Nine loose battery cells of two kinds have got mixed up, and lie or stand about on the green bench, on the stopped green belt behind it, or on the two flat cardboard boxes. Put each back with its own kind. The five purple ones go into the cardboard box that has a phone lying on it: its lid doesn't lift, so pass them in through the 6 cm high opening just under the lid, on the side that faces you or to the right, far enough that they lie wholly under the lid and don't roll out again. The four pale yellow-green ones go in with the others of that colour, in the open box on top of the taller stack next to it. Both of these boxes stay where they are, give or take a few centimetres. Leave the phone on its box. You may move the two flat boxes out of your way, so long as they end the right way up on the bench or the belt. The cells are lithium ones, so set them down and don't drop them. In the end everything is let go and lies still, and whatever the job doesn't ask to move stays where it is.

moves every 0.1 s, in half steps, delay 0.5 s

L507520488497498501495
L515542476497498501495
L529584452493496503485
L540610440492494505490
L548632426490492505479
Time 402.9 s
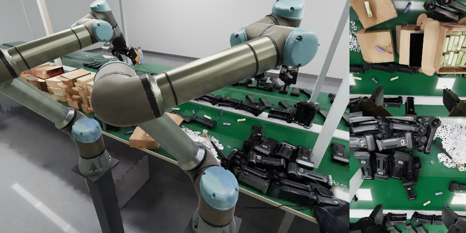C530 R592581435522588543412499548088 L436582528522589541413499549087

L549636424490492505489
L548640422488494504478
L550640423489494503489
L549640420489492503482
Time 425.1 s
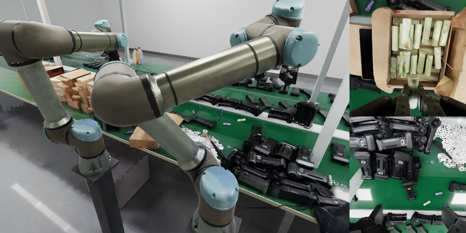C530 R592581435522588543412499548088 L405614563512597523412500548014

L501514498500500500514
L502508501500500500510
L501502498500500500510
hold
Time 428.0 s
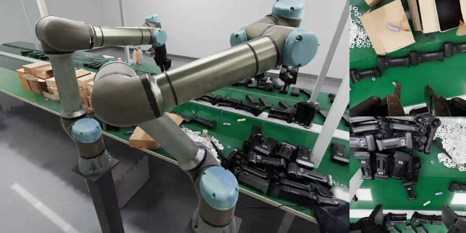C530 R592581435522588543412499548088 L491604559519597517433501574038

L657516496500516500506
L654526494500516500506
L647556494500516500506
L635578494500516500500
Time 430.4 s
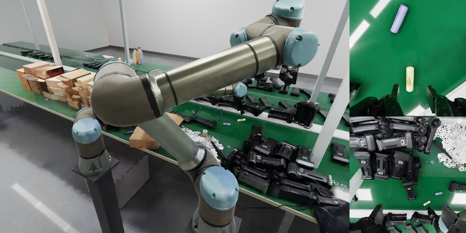C530 R592581435522588543412499548088 L611672555525597506477500597044

L498548496500498500500
L499566497
L504566500
L505558503
L506544501
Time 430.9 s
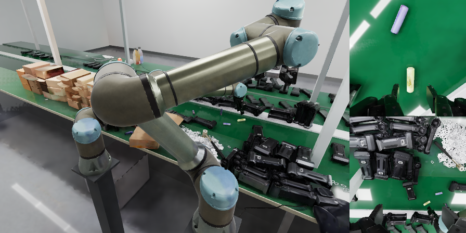C530 R592581435522588543412499548088 L611674555525597506477500597044

L503528499
L502522501
L499514502500498500492
L499512502499498502492
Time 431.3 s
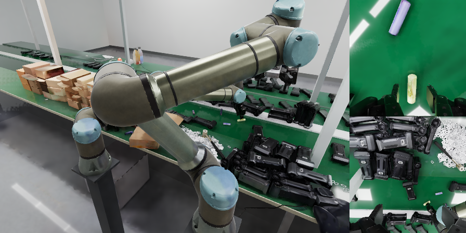C530 R592581435522588543412499548088 L611684555526597506476500597044

L497508501499498502460
L499502502502500501463
L496508500502500501464
L497504501500500500479
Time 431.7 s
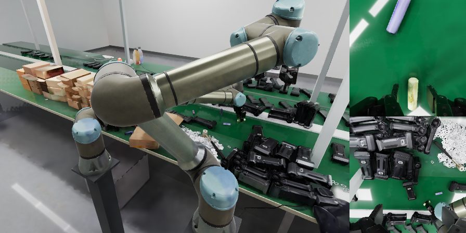C530 R592581435522588543412499548088 L612686555526596506476500597044

L498498499499500502486
L499498502500500500486
L496504502499500502486
L497506501
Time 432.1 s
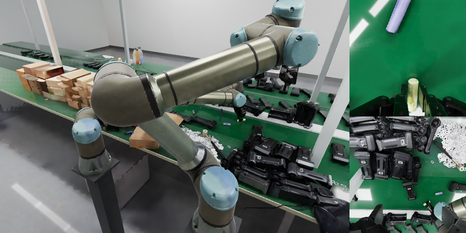C530 R592581435522588543412499548088 L612687555525597506476500597014

hold
L496508502
L499504502
hold
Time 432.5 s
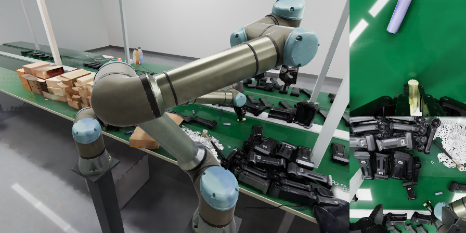C530 R592581435522588543412499548088 L612687554525597506476500597014

hold
hold
hold
L500478500
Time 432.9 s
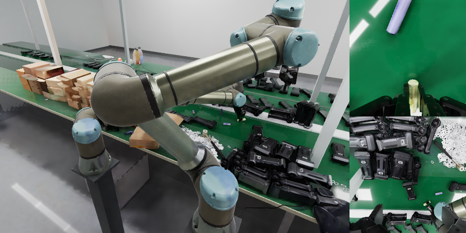C530 R592581435522588543412499548088 L612687555525597506476501597014

L500456500
L481428500501498498490
L463410499501494498490
L424410498501490498490
L402414496500488500490
L374416495500486500490
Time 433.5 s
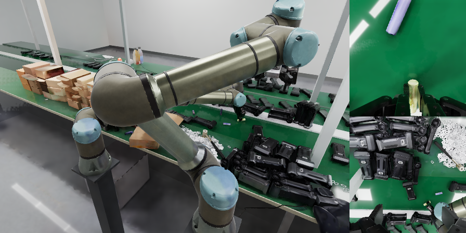C530 R592581435522588543412499548088 L611685555524597505476501597014

L367410495501484498490
L359410495501482498490
L360410494501482498490
L360412494500484500490
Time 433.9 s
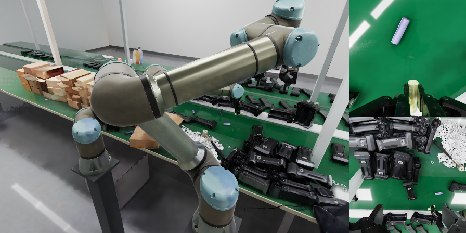C530 R592581435522588543412499548088 L600671554524597507471501596014

L359414493500484500490
L353420494501484498490
L352428493501482498490
L346442494501482498490
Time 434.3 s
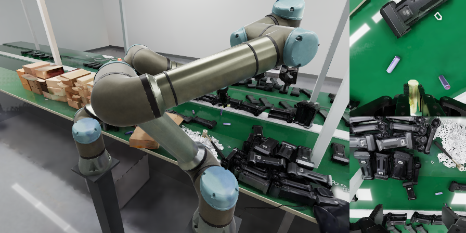C530 R592581435522588543412499548088 L575655553523597509461500592014

L344450493500482500490
L340460493500484500490
L340464493500484500490
L338470492501484498490
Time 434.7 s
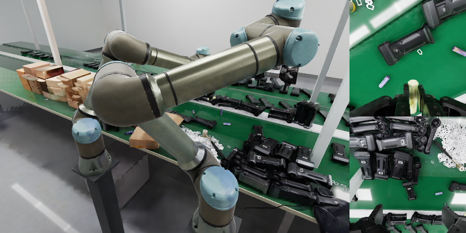C530 R592581435522588543412499548088 L549642551523597512452500588014

L338470492501482498490
L338470492501482498490
L338468492500482500490
L338470492500484500490
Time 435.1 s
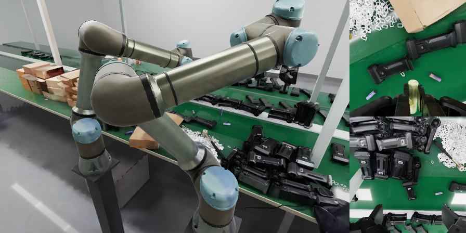C530 R592581435522588543412499548088 L520634550521597514443500582014

L338470492500484500490
L338472492500484500490
L339472490500484500490
L339472490500484500490
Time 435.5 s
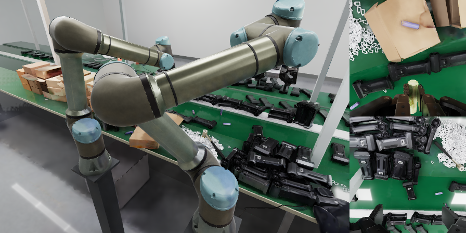C530 R592581435522588543412499548088 L487628549519597517434500575014

L339472490500484500490
L338470492500482500490
L339472490501482498490
L339472490501484498490
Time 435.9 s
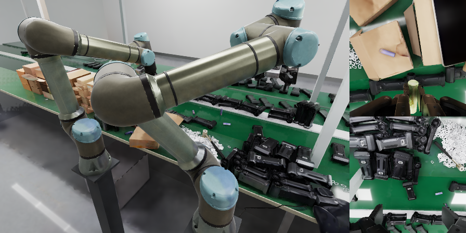C530 R592581435522588543412499548088 L458623547517597518426500568014

L338474489500484500490
L348478491500484500490
L357480492500484500490
L400504495501490498490
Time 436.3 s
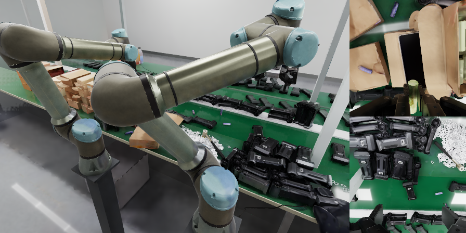C530 R592581435522588543412499548088 L428618546515597520419500559014

L434526497500494500490
L476548497
L489552498
L500542500
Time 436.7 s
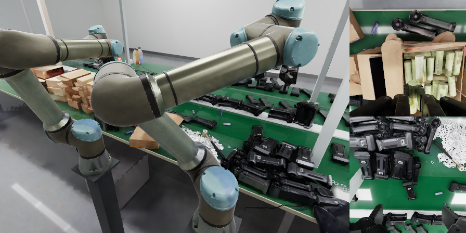C530 R592581435522588543412499548088 L404615544514597521414501552014

L500530500
L500514500502500501514
L501508498500500500510
L500502500500500500510
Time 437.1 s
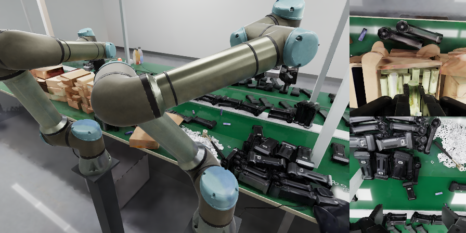C530 R592581435522588543412499548088 L396621544513597522413501549014

hold
hold
hold
hold
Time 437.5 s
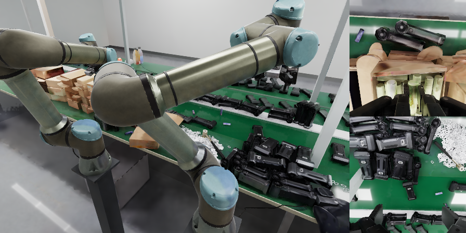C530 R592581435522588543412499548088 L396625544513597522413500549021

R485510512500496500500 L500478500
R470522526503492499500 L500458500
R437546553504484500495 L498428511499496502507
R415560570507478500495 L494414522496492502507
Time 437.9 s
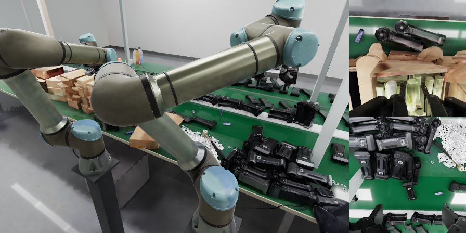C530 R592581435522588543412499548088 L396625544513597522413500549024

R394574585509472501491 L483396551490482505513
R392576588510472499495 L476394570482476506506
R388578591509472501492 L470398583481472507510
R389578592507472500495 L472406579481472507505
R388580591507472500492 L479430560487480506507
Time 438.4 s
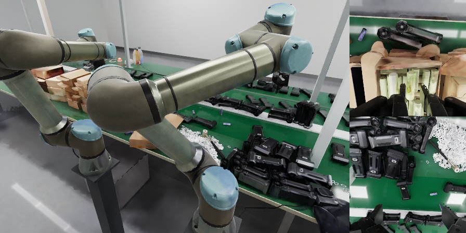C530 R582588443519587546409498540083 L395615546512597522412500548031

R388580591508472498495 L485450543490484505500
R388580591509472501492 L491480518494494501500
R388580591509472501500 L495492509
R388580591509472501492
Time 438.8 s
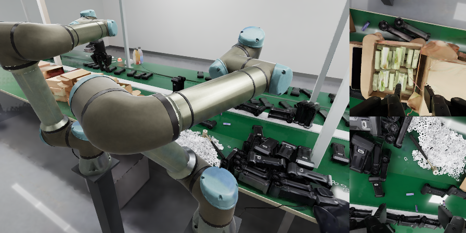C530 R560603461509583555402496521075 L390594561504599511405501532041

R389580589507472500495
R389580589507470500492
R389580589507470500495
R388580591510470499492
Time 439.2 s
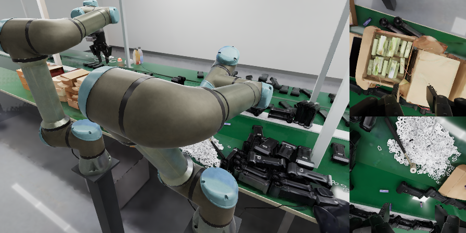C530 R542616476500580560400496506067 L389589564503600508404501527044

R388578591509472501495
R388578591509472501491
R388576591507472500495
R393574586508472498492
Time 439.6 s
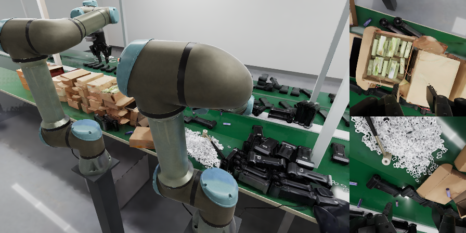C530 R522630493489577563401496487059 L389589564503600508404501527044

R396572584508474498500
R421556564507480500495
R441542546504486500500
R473518521502492501500
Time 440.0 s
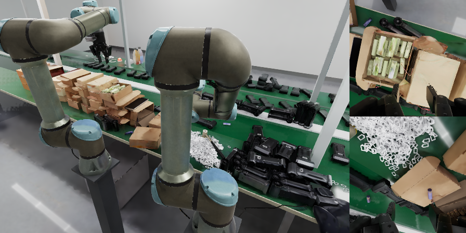C530 R500646511476573564406498467050 L389589564503600508404501527044

R486508510
hold
hold
hold
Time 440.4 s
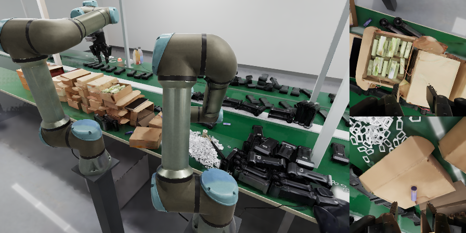C530 R486656522469571563410500456045 L389590564503600508404501527044

hold
R496514510
R490528520
R486544531500498500500
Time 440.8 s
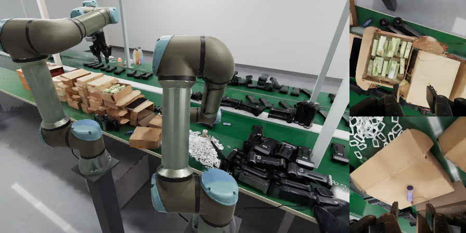C530 R485656523468571563411500455045 L389590564503600508404501527044

R481550535
R484546530
R484536523
R491524515
R493520512
R496514507500498500492
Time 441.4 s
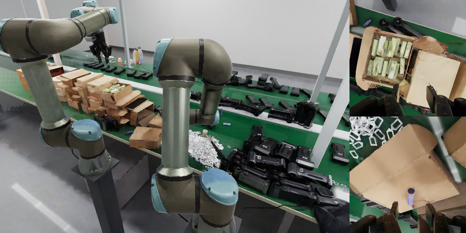C530 R483662527468571563411500454045 L389590564503600508404501527044

R495510504500498500492
R497502501500498500460
R500500500500500500463
R498498499500500500464
